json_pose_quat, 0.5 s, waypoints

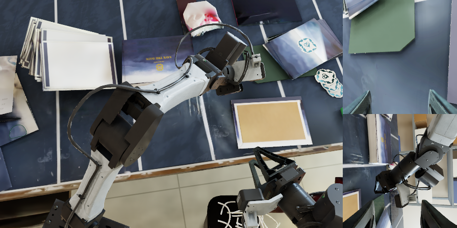R 244 -101 234, 60 75 -27, 30 10 95, 45. L 520 -7 74, 54 -33 -77, -80 -48 -35, 56. Camera 1 9 915, 38 13 -92, 34 -94 1
{"right": {"position": [0.244, -0.101, 0.234], "rotation": [0.150, 0.325, 0.727, 0.586], "gripper": 0.045}, "left": {"position": [0.520, -0.007, 0.074], "rotation": [0.005, -0.793, 0.508, -0.336], "gripper": 0.056}}

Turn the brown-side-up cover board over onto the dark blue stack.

{"right": {"rotation": [0.151, 0.325, 0.727, 0.586]}, "left": {"position": [0.512, -0.077, 0.053], "rotation": [-0.164, -0.797, 0.503, -0.292], "gripper": 0.057}}
